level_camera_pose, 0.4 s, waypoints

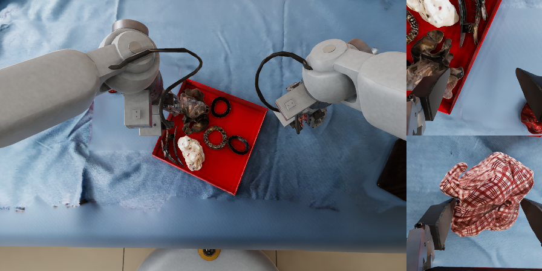R 226 791 216, 9 99 6, -52 -1 86, 69. L -123 752 195, 0 100 -4, -100 0 -3, 73. Camera 856, -2 98 19, 100 2 0
R557698304509599506448499586069 L469688299500600496400500497073

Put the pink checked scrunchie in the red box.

R542698302508599506445499583044 L461690306498600498401498510079
